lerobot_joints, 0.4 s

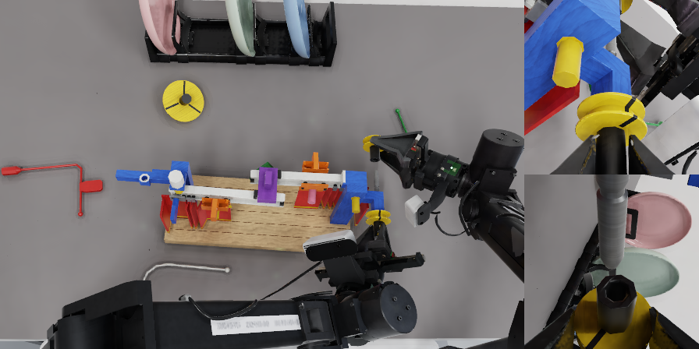R joints -13 89 41 17 -65 -129, 380 -223 145, 55 78 -29, 4 32 95, 38. L joints -81 120 82 6 -49 -72, 228 -204 145, 84 -40 -36, -4 -72 69, 15. Camera -5 9 853, 42 -4 -91, 0 -100 4
{"right_j1.pos": -13.3, "right_j2.pos": 88.7, "right_j3.pos": 40.9, "right_j4.pos": 16.7, "right_j5.pos": -65.0, "right_j6.pos": -129.2, "right_grip.pos": 45, "left_j1.pos": -80.7, "left_j2.pos": 119.7, "left_j3.pos": 82.5, "left_j4.pos": 6.2, "left_j5.pos": -49.4, "left_j6.pos": -71.9, "left_grip.pos": 18}

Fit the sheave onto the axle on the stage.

{"right_j1.pos": -13.6, "right_j2.pos": 86.7, "right_j3.pos": 38.4, "right_j4.pos": 17.3, "right_j5.pos": -66.2, "right_j6.pos": -130.3, "right_grip.pos": 0, "left_j1.pos": -80.7, "left_j2.pos": 119.7, "left_j3.pos": 82.5, "left_j4.pos": 6.2, "left_j5.pos": -49.4, "left_j6.pos": -71.9, "left_grip.pos": 0}
